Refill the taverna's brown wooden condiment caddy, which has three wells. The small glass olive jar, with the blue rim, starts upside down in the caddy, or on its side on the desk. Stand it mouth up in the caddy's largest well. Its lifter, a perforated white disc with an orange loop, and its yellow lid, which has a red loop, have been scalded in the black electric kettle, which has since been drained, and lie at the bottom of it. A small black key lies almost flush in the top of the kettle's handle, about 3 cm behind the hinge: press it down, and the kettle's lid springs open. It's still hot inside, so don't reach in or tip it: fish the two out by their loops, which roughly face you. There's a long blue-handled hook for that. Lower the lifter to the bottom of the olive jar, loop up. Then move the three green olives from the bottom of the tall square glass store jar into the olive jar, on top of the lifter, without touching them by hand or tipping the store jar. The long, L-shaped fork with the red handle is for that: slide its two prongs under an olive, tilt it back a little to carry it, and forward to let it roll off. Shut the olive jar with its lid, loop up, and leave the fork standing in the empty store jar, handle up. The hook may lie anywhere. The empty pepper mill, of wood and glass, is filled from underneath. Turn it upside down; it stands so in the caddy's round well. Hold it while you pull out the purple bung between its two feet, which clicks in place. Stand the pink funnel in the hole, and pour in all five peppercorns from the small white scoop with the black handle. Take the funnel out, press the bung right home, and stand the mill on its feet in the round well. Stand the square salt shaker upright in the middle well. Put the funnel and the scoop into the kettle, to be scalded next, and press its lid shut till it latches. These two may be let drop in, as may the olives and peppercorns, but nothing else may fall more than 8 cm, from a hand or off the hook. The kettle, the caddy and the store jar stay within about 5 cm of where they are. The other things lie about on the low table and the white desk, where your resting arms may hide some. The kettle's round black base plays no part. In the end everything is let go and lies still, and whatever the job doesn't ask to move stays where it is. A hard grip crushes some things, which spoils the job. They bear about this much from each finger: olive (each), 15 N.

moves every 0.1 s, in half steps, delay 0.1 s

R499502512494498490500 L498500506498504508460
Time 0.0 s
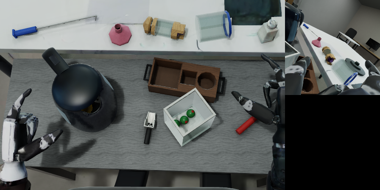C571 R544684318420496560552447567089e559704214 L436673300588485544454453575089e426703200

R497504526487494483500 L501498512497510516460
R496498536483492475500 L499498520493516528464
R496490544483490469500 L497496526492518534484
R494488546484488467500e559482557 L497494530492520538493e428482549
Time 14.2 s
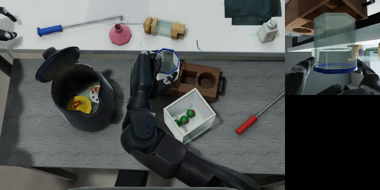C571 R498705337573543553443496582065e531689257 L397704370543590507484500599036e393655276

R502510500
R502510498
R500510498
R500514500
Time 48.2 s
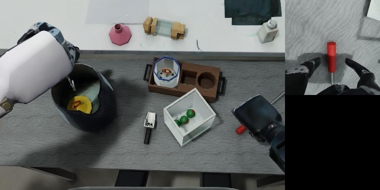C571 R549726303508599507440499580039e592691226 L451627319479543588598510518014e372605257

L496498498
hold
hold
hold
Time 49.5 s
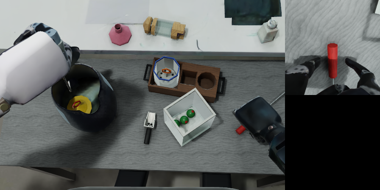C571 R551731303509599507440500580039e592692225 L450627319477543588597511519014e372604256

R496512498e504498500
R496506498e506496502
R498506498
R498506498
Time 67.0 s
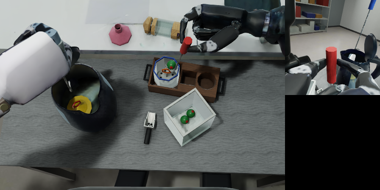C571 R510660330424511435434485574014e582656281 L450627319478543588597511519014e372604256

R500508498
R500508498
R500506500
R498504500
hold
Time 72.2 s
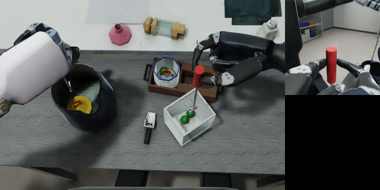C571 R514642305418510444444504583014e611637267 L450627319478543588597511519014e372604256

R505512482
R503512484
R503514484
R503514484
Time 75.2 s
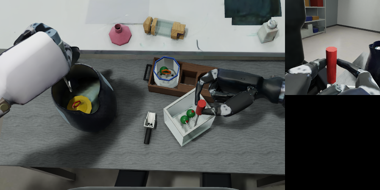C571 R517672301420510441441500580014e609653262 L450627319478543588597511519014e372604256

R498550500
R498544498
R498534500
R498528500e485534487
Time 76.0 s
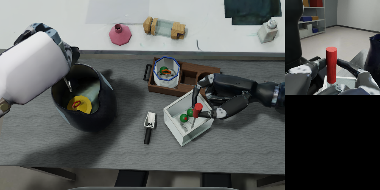C571 R516681302420509441441500581014e604663260 L450627319478543588597511519014e372604256

R483508525
R481504525
R481504523e472516511
R483504523e472518511
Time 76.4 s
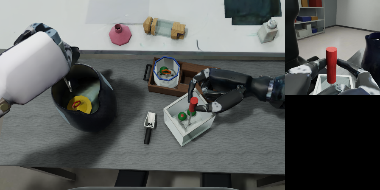C571 R513682306420509441441501581014e601664262 L450627319478543588597511519014e372604256

R490500504502502502490
R499502486506500504490
R507500478508500506490
R507498476508500508490
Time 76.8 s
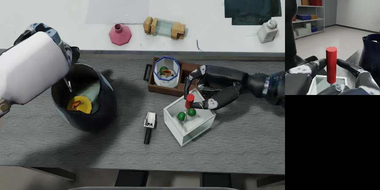C571 R512682307420509441441498581014e599666263 L450627319478543588597511519014e372604256

R511496475508502506490
R511496475508502506490e508526464
R513488477508502504490e508524466
R511480477504502506490
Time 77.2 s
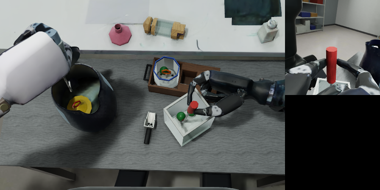C571 R513679303419510442441489580014e601668258 L450627319478543588597511519014e372604256

R511460477504500504490
R515444481504500502490
R517430485
R517426487504500502490
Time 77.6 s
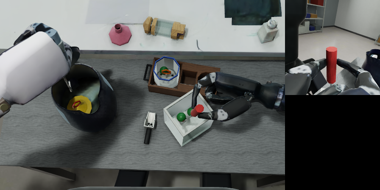C571 R515672299419509442442484580014e604668255 L450627319478543588597511519014e372604256

R514416493e524468501
R510412496e522462507
R506410496
R506412496
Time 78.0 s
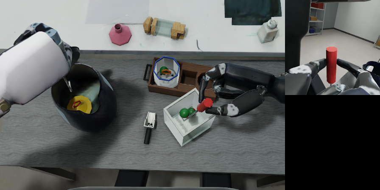C571 R517654297419507442442483580014e609661255 L450627319478543588597511519015e372604256

R504446500
R502478502506502496490
hold
hold
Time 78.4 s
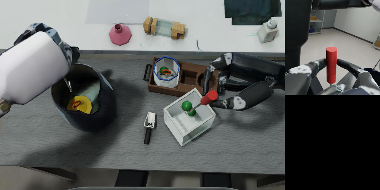C571 R518644296418509443442481579014e611655257 L450627319478543588597511519015e372604256

R500504502
R500504502
hold
hold
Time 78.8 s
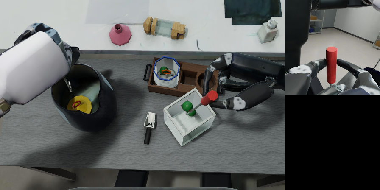C571 R518645296418510443442482580014e611655257 L450627319478543588597511519015e372604256

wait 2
R489506527498504500490
R476510553498508500490
R476506551498506502490
R472504551498506502490
R469506562500508502490
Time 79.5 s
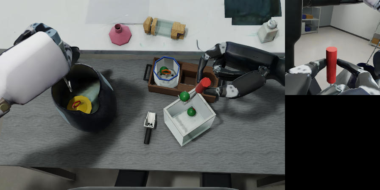C571 R516646303416510446445483582014e609656260 L450627319478543588597511519015e372604256

R469508560498508502490
R467508560498508502490e462496540
R467512564498508500490e460494540
R471510557500506500490
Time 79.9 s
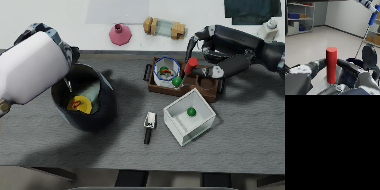C571 R510649315413510452451485586014e602657267 L450627319478543588597511519015e372604256

R474516545500504502490
R479524531500504504490
R483530523
R489520513
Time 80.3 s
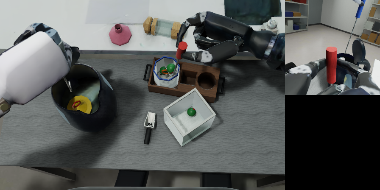C571 R507652323411510455454484587014e596658271 L450627319478543588597511519015e372604256

R494520504
R496522500
R498526498
R498524498
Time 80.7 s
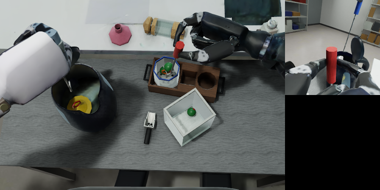C571 R506655325411510456455483587014e594659272 L450627319478543588597511519015e372604256

R500522498
R500522498
R498522498
R498518498
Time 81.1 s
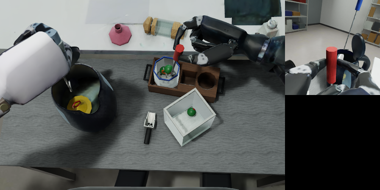C571 R506659325411510456455483588014e593661271 L450627319478543588597511519015e372604256

R498512498
R500506498
R500506498
R500506498
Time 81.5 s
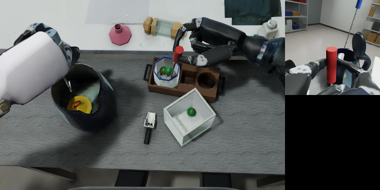C571 R506660325411510456455484588014e593662271 L450627319478543588597511519015e372604256

R500504500
hold
hold
hold
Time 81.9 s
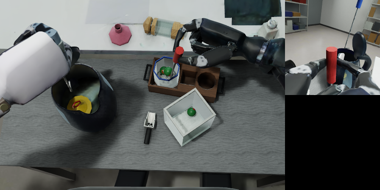C571 R506660325411509455454484588014e592662271 L450627319478543588597511519015e372604256

R491498514492496494490
R483496529484492491490
R474490545479496489490
R470486553477498487490
R478484535488498493490
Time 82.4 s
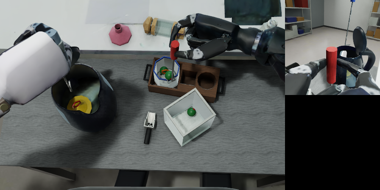C571 R504663329413509452451496587014e589659275 L450627319478543588597511519015e372604256

R479486531490498494490
R481490529486500493490
R482494533484500491490
R483488523490498494490e479462527
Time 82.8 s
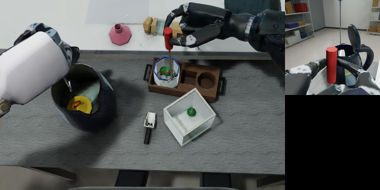C571 R501662336413508451451510587014e583654281 L450627319478543588597511519015e372604256

R485488521494500496490e483462523
R491492518496500494490
R493490520496502496490
R491490518494500496490
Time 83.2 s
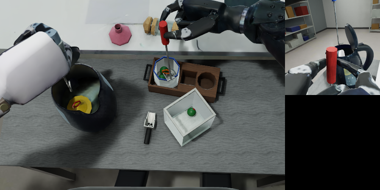C571 R499662339414508450452516586014e580649285 L450627319478543588597511519015e372604256

R489492515492500496490
R489492517492500496490
R490492510e489472515
R494492504e494478510
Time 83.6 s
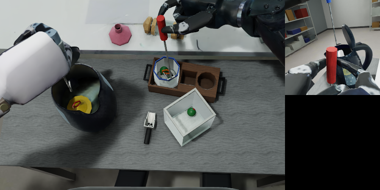C571 R498662342414507450452521585014e577647287 L450627319478543588597511519015e372604256

R498494504
R500492506
R500494504
R502494504
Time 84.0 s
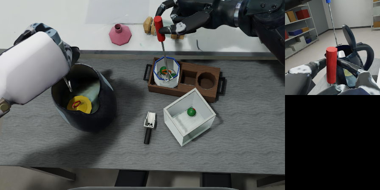C571 R497662341415506449451523584014e576645288 L450627319478543588597511519015e372604256

R502496502
hold
hold
hold
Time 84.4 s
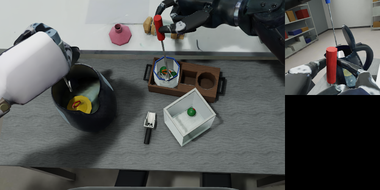C571 R496662342414507449451523584014e576644288 L450627319478543588597511519015e372604256

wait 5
R504472492502498500490
R509442486504498502490
R522434467508496506490
R536444452512494505490
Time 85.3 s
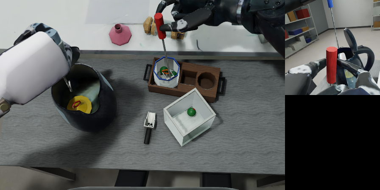C571 R497658341415507449451522584014e578643288 L450627319478543588597511519015e372604256

R540464448510494504490e571468475
R546476446508496504490e573470469
R547480444510496502490
R544474446510494506490
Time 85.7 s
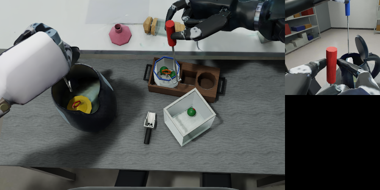C571 R503648330417509445447513584014e591637283 L450627319478543588597511519015e372604256

R545480442508494506490
R547488438506496506490e562486457
R547490442506496506490e558484455
R546496446
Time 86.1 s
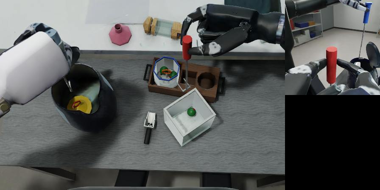C571 R510643319419509443443505582014e602635276 L450627319478543588597511519015e372604256

R540498452502498502490
R532498456
R528500465500500504490
R521498473
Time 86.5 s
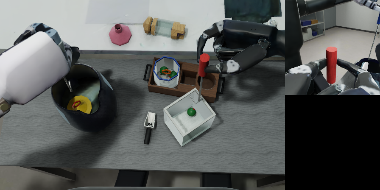C571 R517642310420510442442503581014e609633270 L450627319478543588597511519015e372604256

R515508481
R509514488
R508516490500498502490
R506518490
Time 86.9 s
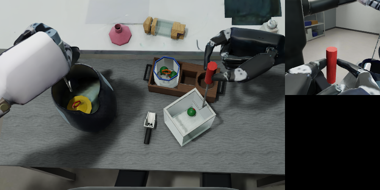C571 R519643308419509442442502581014e612633267 L450627319478543588597511519015e372604256

R506518490
R506518490
R506514490
R504510492
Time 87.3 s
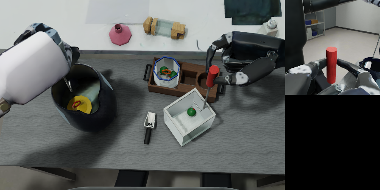C571 R520645307419510442442501581014e613634266 L450627319478543588597511519015e372604256

R502506494
R500504494
R500502494
R500502496
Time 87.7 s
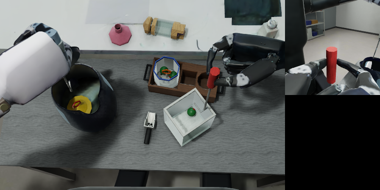C571 R520646306419509442442501581014e613635265 L450627319478543588597511519015e372604256

hold
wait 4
R502516496500498502490
R504534494502496504490
R506558496
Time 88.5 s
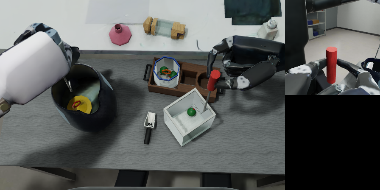C571 R521647305420509440440499580014e613636265 L450627319478543588597511519015e372604256

R504570502
R500580504
R498584504
R498562504
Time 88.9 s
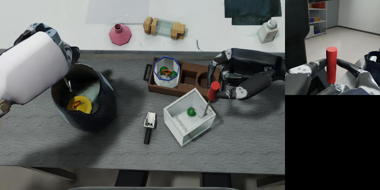C571 R522659304421510440439498579014e612643264 L450627319478543588597511519015e372604256

R498562502e481558489
R498570504e477568487
R496558506496504502490
R496554502494502502490
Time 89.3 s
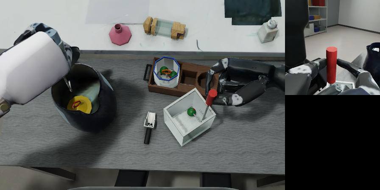C571 R522670304421510440439498579014e609652262 L450627319478543588597511519015e372604256

R496548502
R498544506
R498538504e481544487
R498530504e483542485
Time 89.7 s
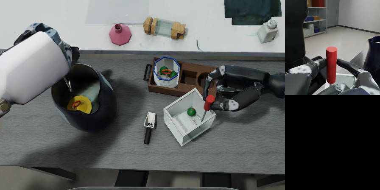C571 R522678304421509439439499579014e606658261 L450627319478543588597511519015e372604256

R496526506
R494520508
R493510512
R489502519
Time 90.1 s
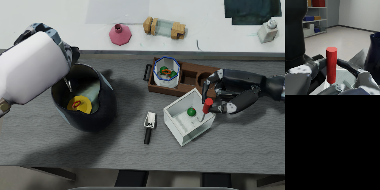C571 R521682304421509439439499579014e604663260 L450627319478543588597511519015e372604256

R485500525e476520509
R483498529e471520511
R481496531
R483502523
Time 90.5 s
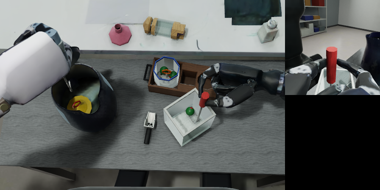C571 R519682308421509439439499579014e600665262 L450627319478543588597511519015e372604256

R485500521500502500490
R496494506506502502490
R504492494508502506490
R511490487510502508490e503522476
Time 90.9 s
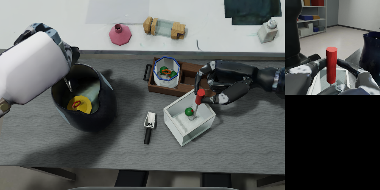C571 R517683310421509440439498579014e598666263 L450627319478543588597511519015e372604256

R513494483508502506490e505526470
R513492481506502508490
R511496477506500508490
R509482478506500506490
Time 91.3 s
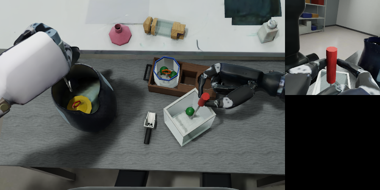C571 R519680306420509441440489579014e599670258 L450627319478543588597511519015e372604256

R509470480506502504490
R507446482506502504490e517502477
R507434482506502502490e519498479
R505426482504502504490
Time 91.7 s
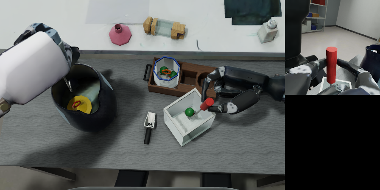C571 R520673302420510441440483578014e603670255 L450627319478543588597511519015e372604256

R505426482504500502490
R505418488
R504410494
R504406498
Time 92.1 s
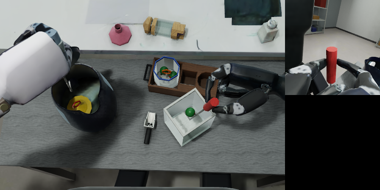C571 R521659298420509441440482578014e607666254 L450627319478543588597511519015e372604256

R504408500
R502440502
R500472504
R500492504
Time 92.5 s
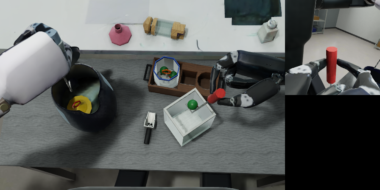C571 R521646298420510441440480578014e610659256 L450627319478543588597511519015e372604256

R500496504
R500496504
R500496502
hold
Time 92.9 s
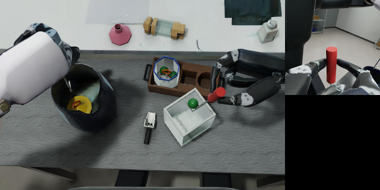C571 R521645298420510441440481578014e610658256 L450627319478543588597511519015e372604256

hold
hold
R483504527500504500490
R468510552500508500490
R470508547500508500490
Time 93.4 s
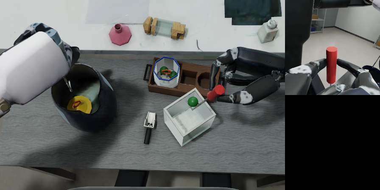C571 R520645300419511443442481579014e609658258 L450627319478543588597511519015e372604256

R466506548498506502490
R463508558498508500490e466496542
R463510558498508500490e468492540
R463510556500506500490
